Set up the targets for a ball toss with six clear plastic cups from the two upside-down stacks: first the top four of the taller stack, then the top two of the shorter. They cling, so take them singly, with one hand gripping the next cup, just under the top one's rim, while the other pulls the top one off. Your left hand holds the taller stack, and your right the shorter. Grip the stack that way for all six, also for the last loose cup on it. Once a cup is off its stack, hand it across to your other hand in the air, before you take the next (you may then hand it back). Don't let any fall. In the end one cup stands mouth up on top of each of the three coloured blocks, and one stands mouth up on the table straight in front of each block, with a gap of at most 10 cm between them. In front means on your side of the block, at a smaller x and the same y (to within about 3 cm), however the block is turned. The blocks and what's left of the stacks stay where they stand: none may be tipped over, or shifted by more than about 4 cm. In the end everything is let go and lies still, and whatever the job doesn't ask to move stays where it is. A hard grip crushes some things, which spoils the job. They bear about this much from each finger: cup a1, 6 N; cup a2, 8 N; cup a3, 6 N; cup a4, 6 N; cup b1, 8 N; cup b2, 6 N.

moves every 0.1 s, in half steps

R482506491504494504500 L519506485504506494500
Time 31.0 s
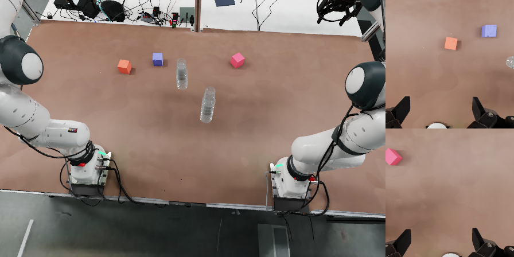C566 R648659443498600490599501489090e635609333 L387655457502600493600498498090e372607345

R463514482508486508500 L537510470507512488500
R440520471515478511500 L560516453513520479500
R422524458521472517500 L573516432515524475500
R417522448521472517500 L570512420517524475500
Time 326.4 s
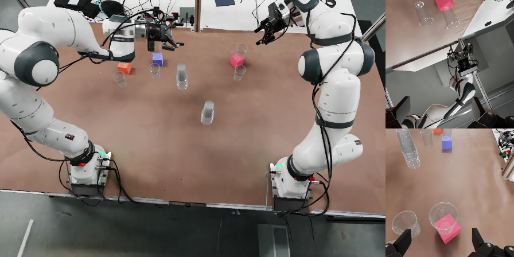C566 R591722490433574502501499600089e624636375 L495681453598518513496458591089e383610353

hold
R500504502
R500506502
R500506502
R500506502
R500504502
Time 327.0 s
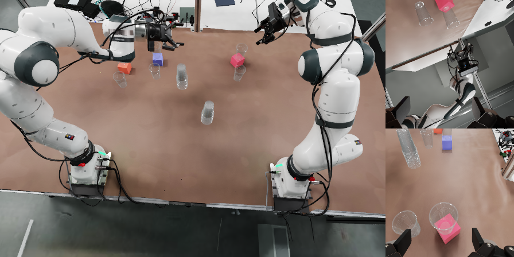C566 R591722490433574502501499600089e623636375 L495681453598518513496458591089e383610353

R500504502
hold
hold
hold
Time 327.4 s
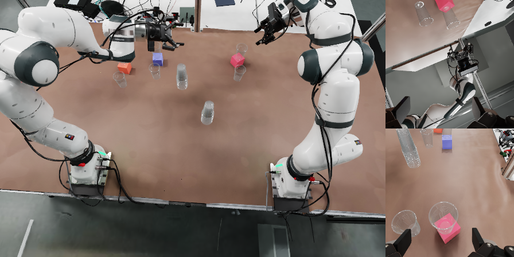C566 R591723491433574501501499600089e623637375 L495681453598518513496458591089e383610353

hold
hold
hold
hold
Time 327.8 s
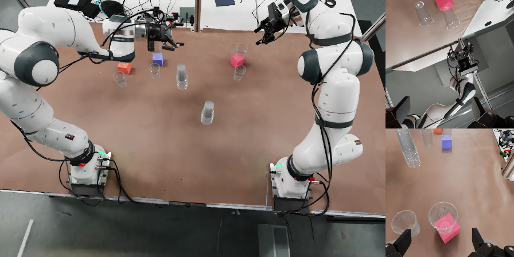C566 R591723491433574502501499600089e623637375 L495681453598518513496458591089e383610353

hold
hold
hold
hold
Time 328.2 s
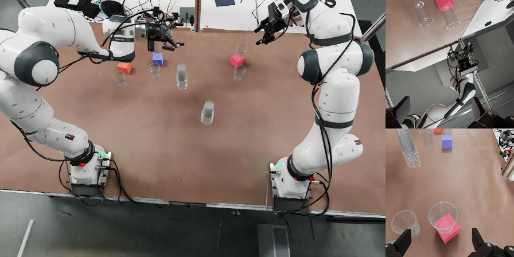C566 R591723491433574502501499600089e623637375 L495681453598518513496458591089e383610353

hold
hold
hold
hold
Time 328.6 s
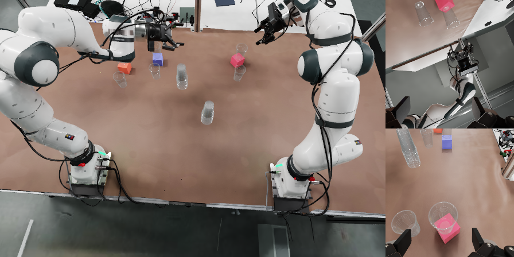C566 R591723491433574502501499600089e623637375 L495681453598518513496458591089e383610353

done
